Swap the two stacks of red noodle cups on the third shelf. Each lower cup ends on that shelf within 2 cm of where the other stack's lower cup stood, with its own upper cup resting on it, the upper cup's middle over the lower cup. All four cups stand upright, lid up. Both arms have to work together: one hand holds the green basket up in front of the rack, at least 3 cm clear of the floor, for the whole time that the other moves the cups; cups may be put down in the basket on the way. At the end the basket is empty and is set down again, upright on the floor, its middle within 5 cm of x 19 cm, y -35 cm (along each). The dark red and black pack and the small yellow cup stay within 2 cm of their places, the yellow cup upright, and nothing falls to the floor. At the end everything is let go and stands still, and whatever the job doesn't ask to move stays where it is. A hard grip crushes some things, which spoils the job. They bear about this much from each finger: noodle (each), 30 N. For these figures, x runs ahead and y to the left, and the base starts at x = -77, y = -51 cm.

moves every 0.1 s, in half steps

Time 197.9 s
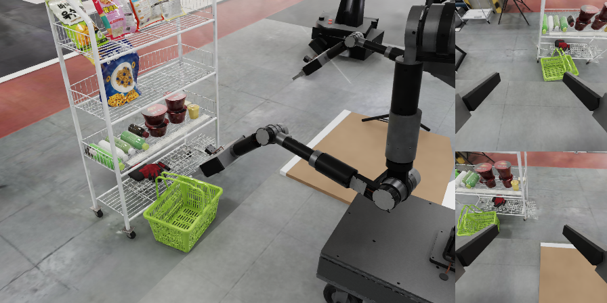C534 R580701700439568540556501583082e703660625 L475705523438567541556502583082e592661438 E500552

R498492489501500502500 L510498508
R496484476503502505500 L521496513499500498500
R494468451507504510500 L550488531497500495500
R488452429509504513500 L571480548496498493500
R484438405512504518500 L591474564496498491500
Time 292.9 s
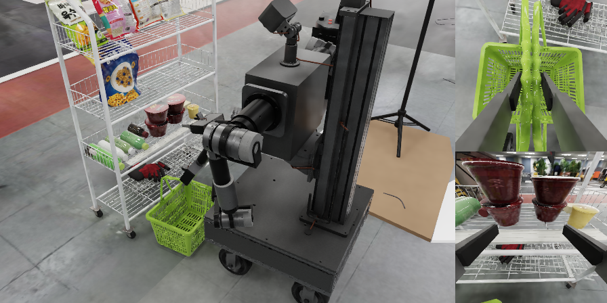C534 R449763698425528560563500578082e594757656 L448799619456586524546498589022e492755515 E500552

L502510499
hold
hold
hold
L500502500499500498540
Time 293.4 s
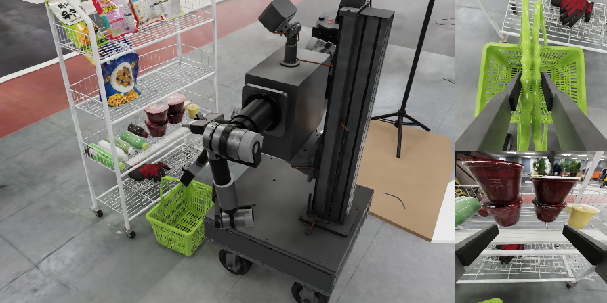C534 R449763698425528560563500578082e594757656 L448800619456586524546499589035e493755515 E500552

L500500500499500498540
L500498500500500500536
L500500500500500500520
hold
hold
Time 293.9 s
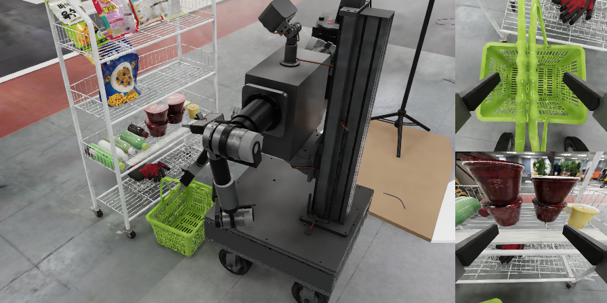C534 R449763698425528560563500578082e594757656 L449800619456587523546499589082e493755516 E500552

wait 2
L505490497
L510480494
L522458489
L533438485
L536432486
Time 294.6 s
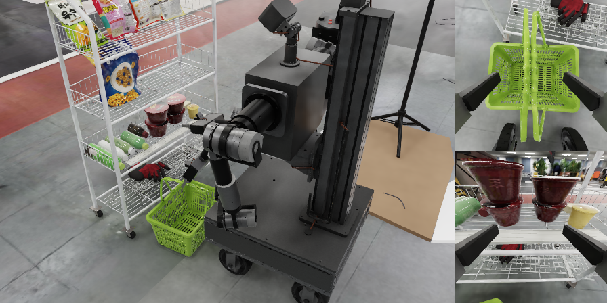C534 R449763698425528560563500578082e594757656 L454790616456587523545499589082e496755516 E500552

L536434486
L527452491e530498507
L516472495e527498507
L507488496
L503496501
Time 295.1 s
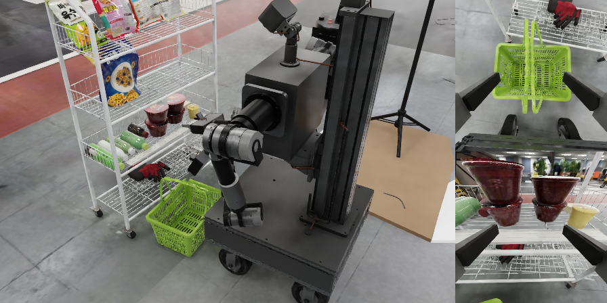C534 R449763698425528560563500578082e594757656 L458781614456587523546499589082e501755517 E500552

hold
hold
hold
hold
hold
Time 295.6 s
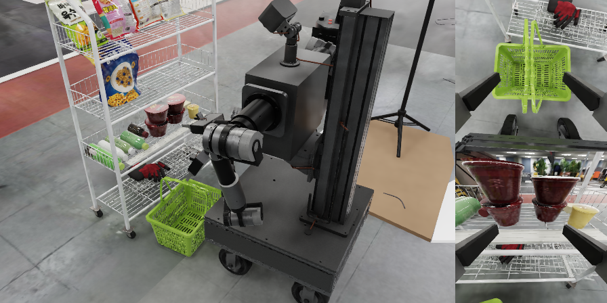C534 R449763698425528560563500578082e594757656 L458781614456587523546499589082e501755517 E500552

hold
hold
hold
hold
hold
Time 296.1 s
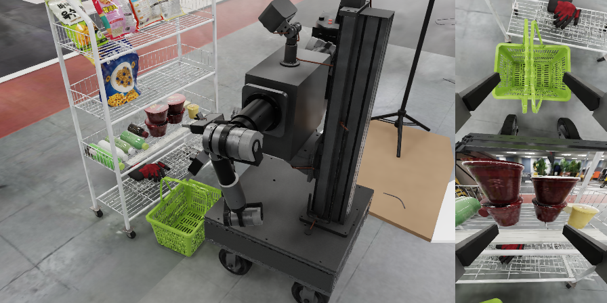C534 R449763698425528560563500578082e594757656 L458781614456587523546499589082e501755517 E500552

hold
hold
hold
hold
hold
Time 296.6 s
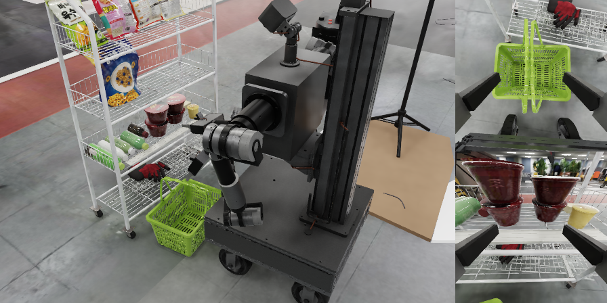C534 R449763698425528560563500578082e594757656 L458781614456587523546499589082e501755517 E500552

done
